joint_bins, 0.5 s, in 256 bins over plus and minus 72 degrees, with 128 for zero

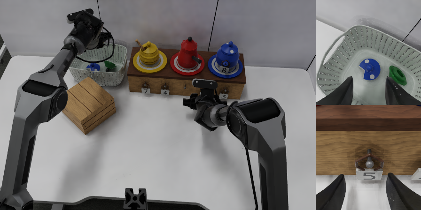R joints 26 126 -64 47 -30 -30, 498 -157 37, 82 0 -57, 0 -100 1, 45. L joints -10 137 -134 25 64 -45, 586 248 164, 51 26 -82, 45 -89 0, 34. Camera -205 -59 891, 61 5 -79, 9 -100 0

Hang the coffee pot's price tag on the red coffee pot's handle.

127 131 124 127 129 128 117 128 128 128 128 128 128 86
